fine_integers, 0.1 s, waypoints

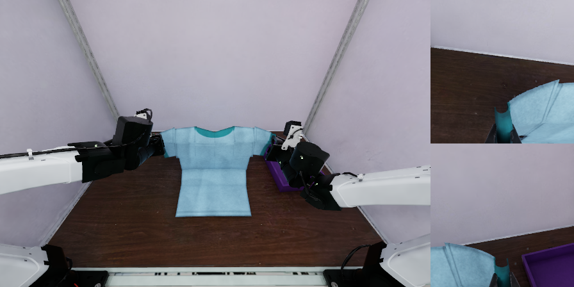R 371 -217 231, 100 5 0, 5 -98 -18, 10. L 364 214 232, 92 0 -40, 6 -99 12, 11. Camera -79 3 575, 78 0 -63, 0 -100 0
37068,-21747,23089,-21090,1471,-20977,1013,36354,21406,23186,25616,1739,16837,1126

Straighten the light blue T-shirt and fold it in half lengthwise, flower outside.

41147,-22701,19513,-22696,2740,-19642,0,41373,20411,19461,26296,1890,14896,0
